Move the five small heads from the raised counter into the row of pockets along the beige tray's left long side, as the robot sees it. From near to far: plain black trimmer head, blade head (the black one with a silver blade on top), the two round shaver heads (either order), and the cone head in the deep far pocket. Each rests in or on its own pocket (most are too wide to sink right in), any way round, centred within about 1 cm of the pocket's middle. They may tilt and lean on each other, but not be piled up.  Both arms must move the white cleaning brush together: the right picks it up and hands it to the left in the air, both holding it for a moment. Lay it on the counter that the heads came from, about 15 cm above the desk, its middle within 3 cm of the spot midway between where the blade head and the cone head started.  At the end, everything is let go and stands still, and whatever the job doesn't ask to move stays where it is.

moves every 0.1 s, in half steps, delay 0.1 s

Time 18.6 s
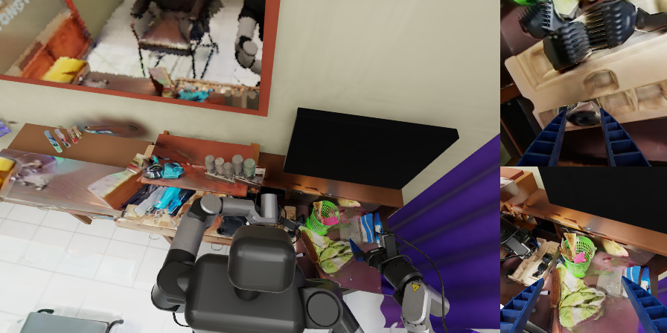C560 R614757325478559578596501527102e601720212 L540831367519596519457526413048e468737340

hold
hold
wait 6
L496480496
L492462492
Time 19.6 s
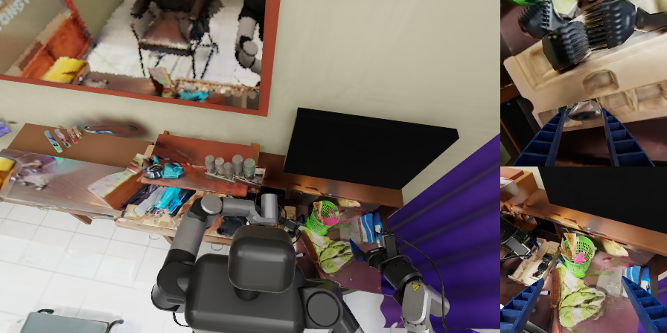C560 R614757325478559578596501527102e601720212 L539830366518597519457525413046e467735341

L494426482500506500500
L494402472500512502500
L495382464502518500500
L493376458502520502500e470438512
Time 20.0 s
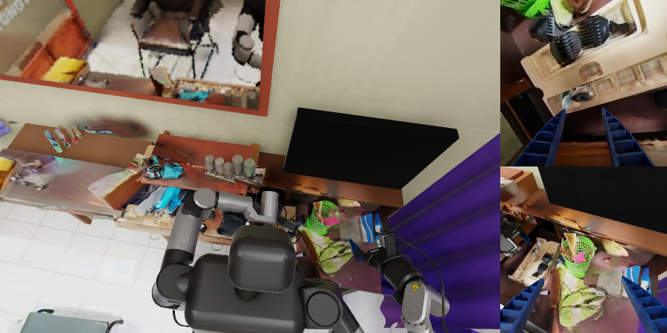C560 R614757325478559578596501527102e601720212 L537813360518597518450524417046e462725344

L479376456502530504500e462436511
L467380455500538504500
L427408467502550508500
L402432474504560510500
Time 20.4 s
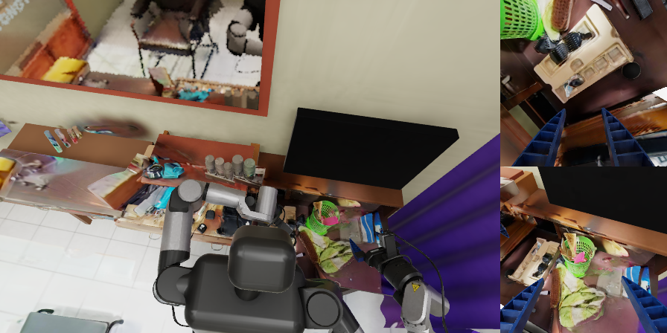C560 R614757325478559578596501527102e601720212 L530792352517598514431522431046e454714345

L378468484502562510505
L372490490502564510505e380470478
L366506492502562512500e381476468
L368508492502560512500
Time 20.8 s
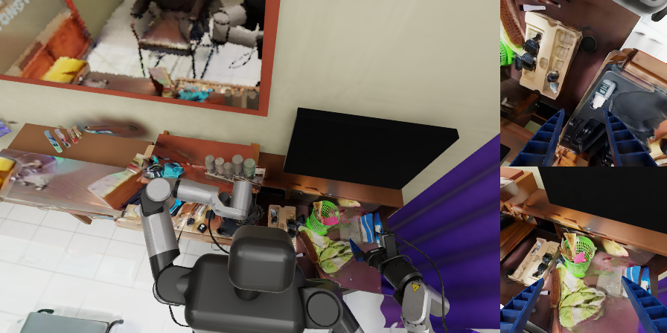C560 R614757325478559578596501527102e601720212 L506786349514599508405516473050e432707342

L368508492500560512500
L366508492500560512500
L370508492502558510500
L374510490502556510500
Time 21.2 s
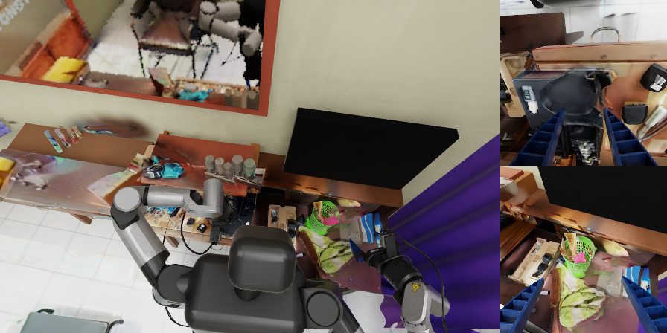C560 R614757325478559578596501527102e601720212 L475788348508600504404506526050e409704330

L396508492500546510500
L414508493500536508500
L438506495500526506500
L456504495500516504500
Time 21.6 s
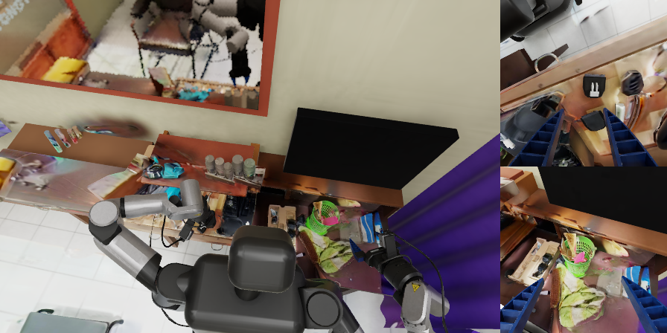C560 R614757325478559578596501527102e601720212 L457789346502600503415500553050e398702320

L480502496500508502500
L494500496
hold
hold
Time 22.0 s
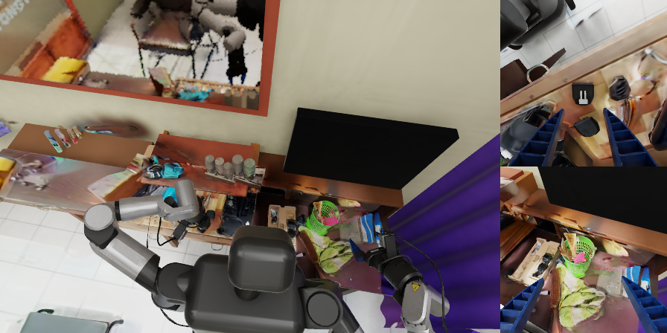C560 R614757325478559578596501527102e601720212 L455789346502600503417500556051e396702318

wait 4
L500520500
L500540500500496500500
L500550496
L502546498
L502540500
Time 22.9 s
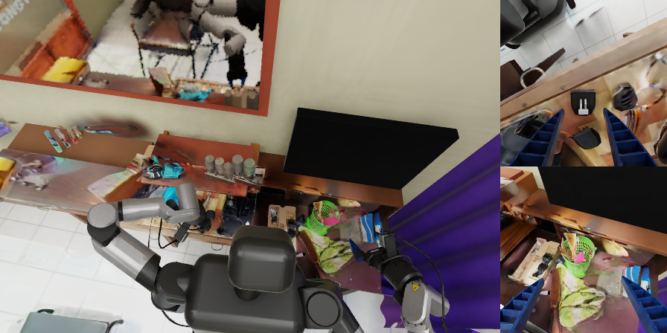C560 R614757325478559578596501527102e601720212 L455797346502600504416499555050e397705319

L500536500
L500522500500500500460
L500508500500500500460
L502502502500500500462
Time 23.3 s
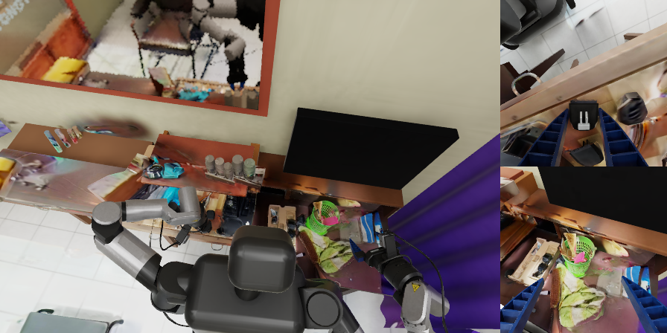C560 R614757325478559578596501527102e601720212 L455802346501600503416499555037e397707320

L502502502500500500463
L502502502500500498463
hold
hold
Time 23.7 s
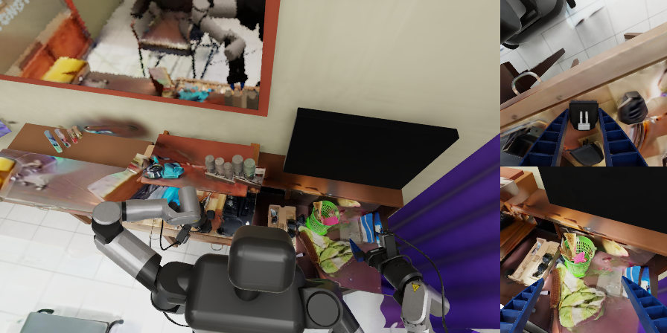C560 R614757325478559578596501527102e601720212 L455802346502600503416500555037e397707320

hold
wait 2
L500480500
L500458498
L514426500500490500490
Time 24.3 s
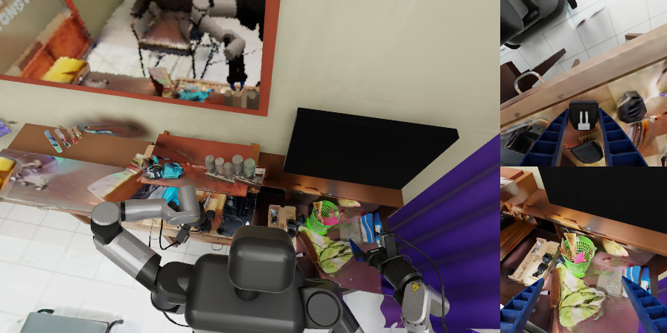C560 R614757325478559578596501527102e601720212 L455798345502600503416500554037e397705320

L530410500500480500490
L564432505502460496490
L588464505500442496490
L598486500496438496490
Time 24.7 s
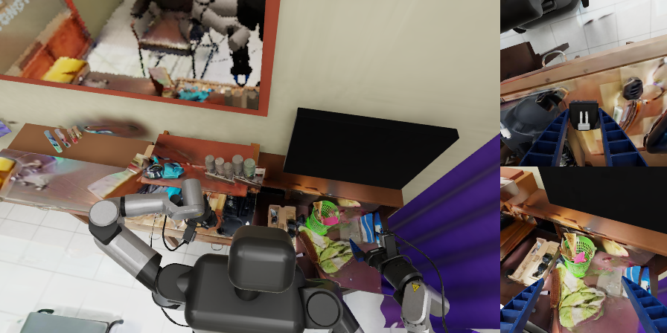C560 R614757325478559578596501527102e601720212 L463786345503600502405502531037e401701323

L602494502496436494490
L602498500496434494490
L600498500496434496490
L602500502496434496490
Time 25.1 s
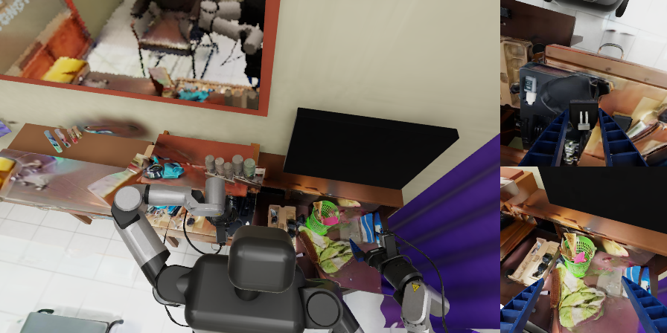C560 R614757325478559578596501527102e601720212 L484784345506600500402506481037e416703335

L600500502498432496490
L600500500498432496490
L602500500496434496490e596484520
L600504502496436496490e596484512
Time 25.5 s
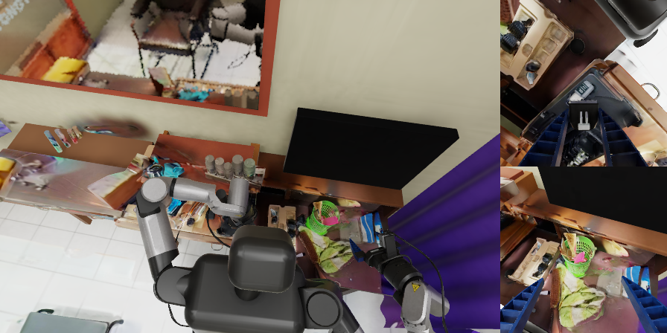C560 R614757325478559578596501527102e601720212 L504785345509600501425507434037e435703342

L594506502498438496490
L590522501498440496490
L586536503498444496490
L572572503498454498490
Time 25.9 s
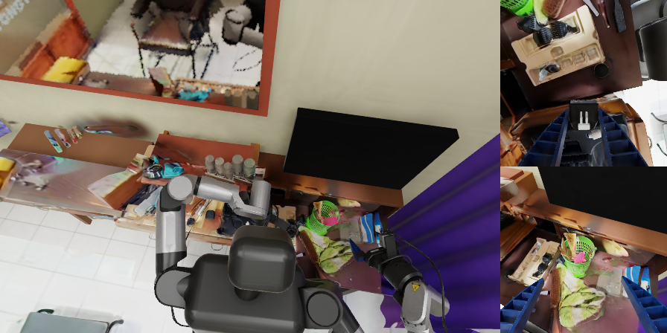C560 R614757325478559578596501527102e601720212 L526789345511599503469506405037e455705344

L564598503498462498490
L536620499498480500490
L518624502500494500490
L504610500
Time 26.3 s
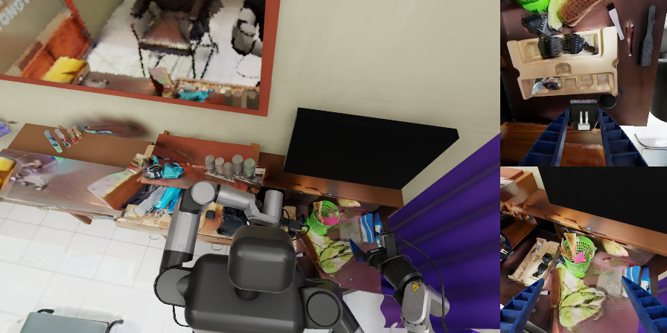C560 R614757325478559578596501527102e601720212 L535807346512599505486506401037e466715344

L504592498e514574492
L504564500e508558492
L502544496
L502520500
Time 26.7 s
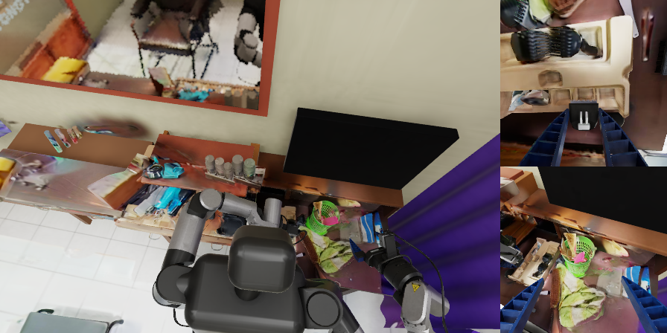C560 R614757325478559578596501527102e601720212 L536824346512599504487506401037e469727343

L500508500
hold
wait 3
L500512502
L500524506
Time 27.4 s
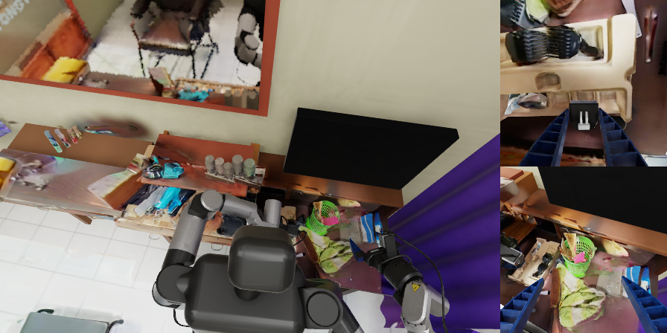C560 R614757325478559578596501527102e601720212 L536826346512599505486506401037e469729342

L498528504
L498526502
L500524500
L500522500
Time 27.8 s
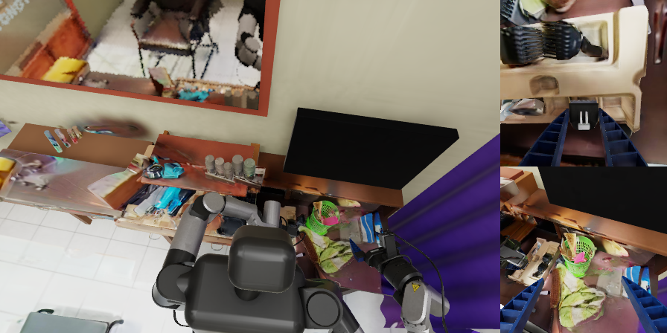C560 R614757325478559578596501527102e601720212 L536832347512599505486506401037e470732341

L500512498500500502514
L498504498500500502506
Le496508500
hold
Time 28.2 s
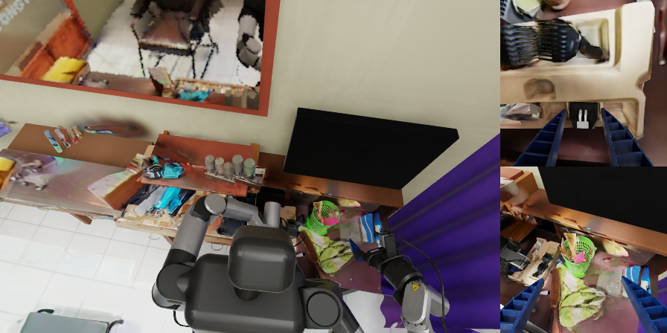C560 R614757325478559578596501527102e601720212 L536833347511599505486506401044e471733341

hold
hold
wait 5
L498480500
L496460498
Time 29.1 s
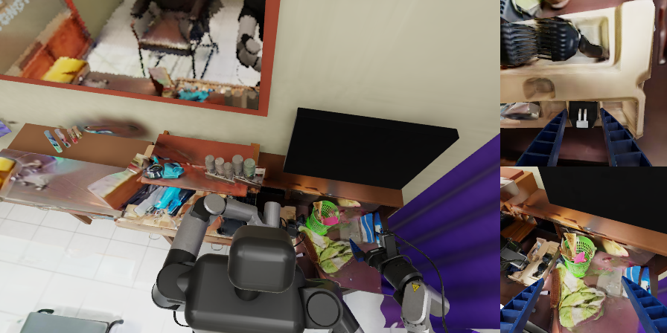C560 R614757325478559578596501527102e601720212 L535832346511599504486506401043e469732341

L498424500500508498500
L496398498500516500500
L496376502502522500500
L498368502504528500500e476434510
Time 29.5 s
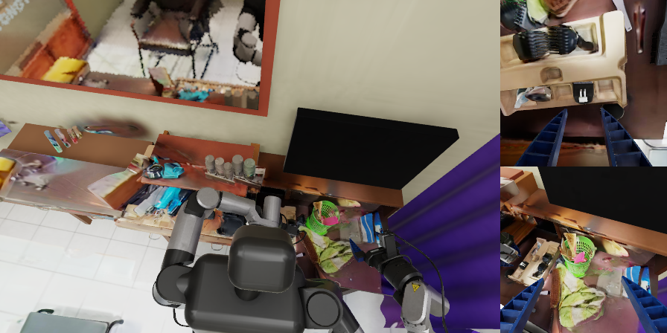C560 R614757325478559578596501527102e601720212 L534813346510599503476505403043e465722344

L478370504504540500500e460432509
L460376501504550502500
L428408507506558504500
L408436507504566502500
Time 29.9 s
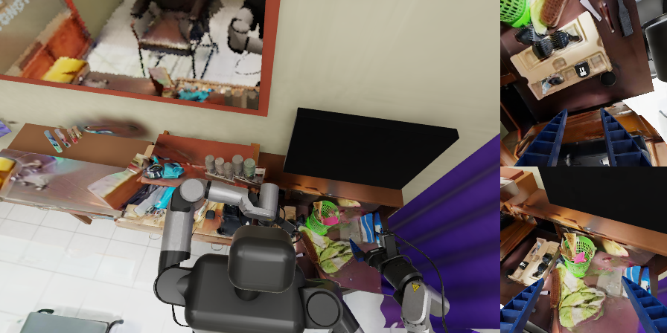C560 R614757325478559578596501527102e601720212 L525790347510599503442508419043e453710345

L386470508504566504506
L380492508504566504506e388476482
L374506506504566504500e386480472
L372508506504566504500
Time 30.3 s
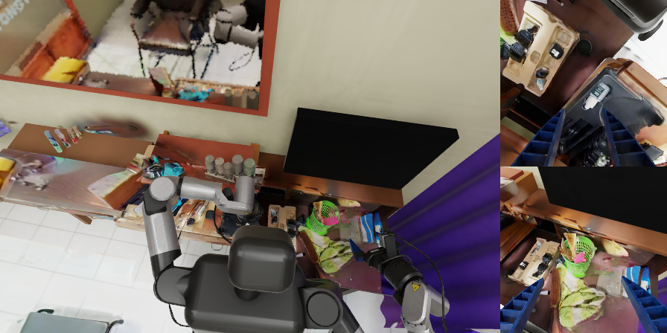C560 R614757325478559578596501527102e601720212 L504786348508600502412508454048e435705342

L372510504504566506500
L372508506504566506500
L372508506504566504500
L372510506502564504500
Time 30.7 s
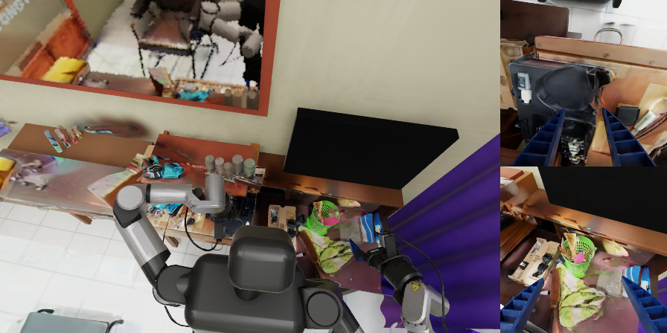C560 R614757325478559578596501527102e601720212 L478787350506600502400505505048e413703333

L376510504502562504500
L380508504502562504500
L398508502502550504500
L416506501502540502500
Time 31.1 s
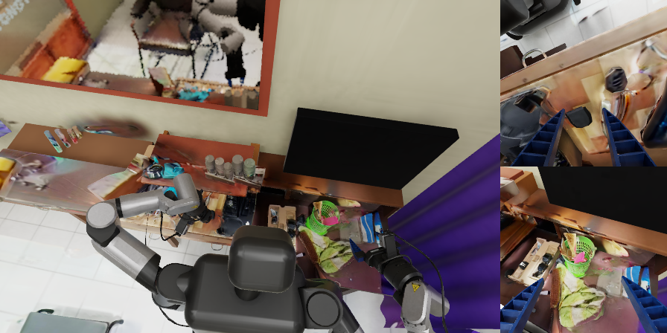C560 R614757325478559578596501527102e601720212 L451789352503600503417501555048e396701317

L440504503502530500500
L456504503500518500500
L480504500500508500500
L494502500
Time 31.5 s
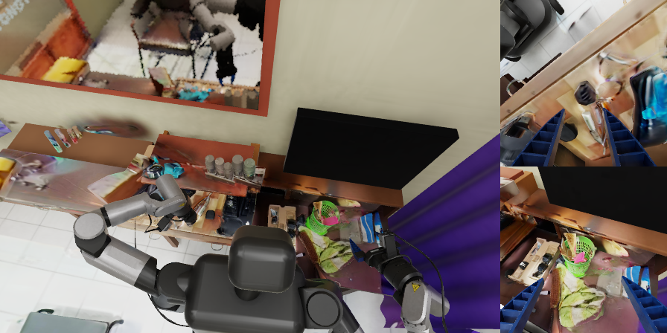C560 R614757325478559578596501527102e601720212 L441789352503600503427500569048e391700310

hold
hold
L502520500500494500500
L502540500498490500500
L504548496498494500500
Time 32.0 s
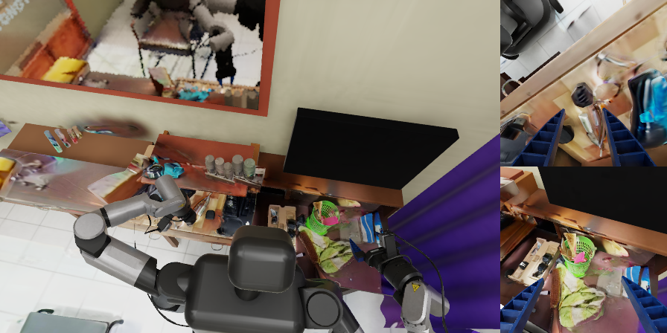C560 R614757325478559578596501527102e601720212 L441793352503600503425500566048e391701310

L502546500
L502540498
L502536498
L502520500498498500460
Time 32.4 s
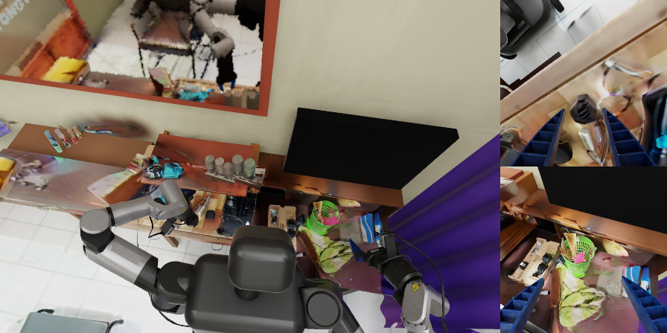C560 R614757325478559578596501527102e601720212 L442800352503600504424500565048e392704312

L500508500498498500460
L500500500500500500465
L500500500500500500465
L500500500500500500465
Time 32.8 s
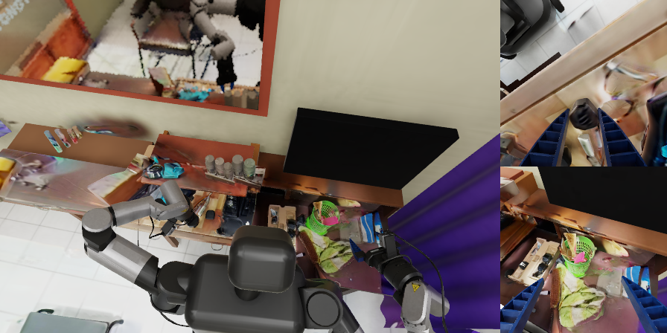C560 R614757325478559578596501527102e601720212 L442802352503600503424500565036e392704313

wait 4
L500480500
L500458498
L518426500500496500490
L534408501500492498490
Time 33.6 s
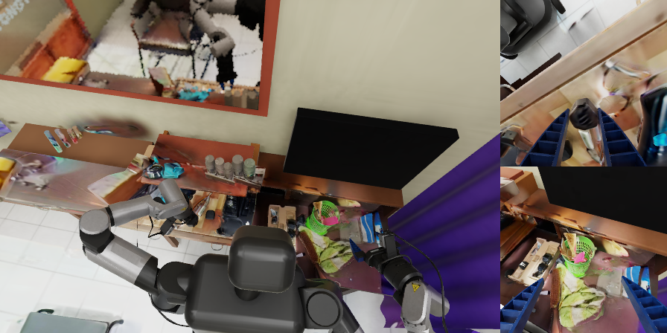C560 R614757325478559578596501527102e601720212 L442794351502600502422501563036e393702313

L578432507504482494490
L612464506504470494490
L634486500500470494490
L636494504500470494490e575526587
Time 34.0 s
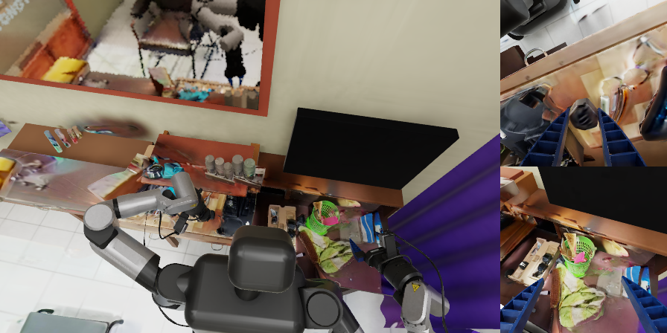C560 R614757325478559578596501527102e601720212 L462785352506600504411503545036e401701322

L636498504500468494490e585528583
L636498502500468492490
L636498504502468492490
L636498504502466494490
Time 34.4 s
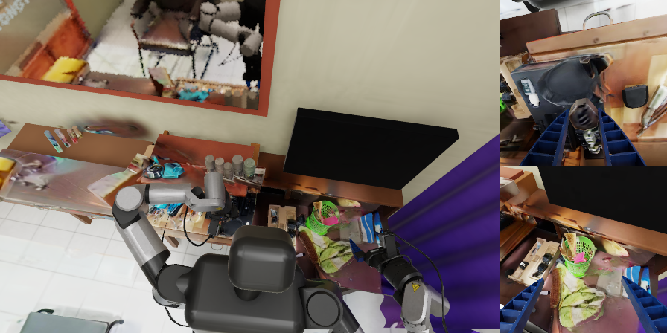C560 R614757325478559578596501527102e601720212 L490785353509599506402508520036e420705337

L634498502500466494490
L634498502500468494490
L632512504502468494490
L630524504502468494490
